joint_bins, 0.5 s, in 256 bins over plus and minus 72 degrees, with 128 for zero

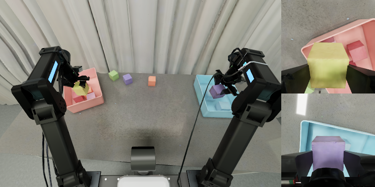R joints -24 131 122 -74 1 57, 431 -446 208, 9 -5 -99, 98 16 8, 54. L joints 16 133 127 -78 3 17, 459 369 227, 11 -1 -99, 3 100 -1, 52. Camera -1 2 759, 60 1 -80, -1 -100 -2

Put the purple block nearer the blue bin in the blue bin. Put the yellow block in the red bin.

124 148 124 143 128 142 39 137 151 128 150 126 106 37
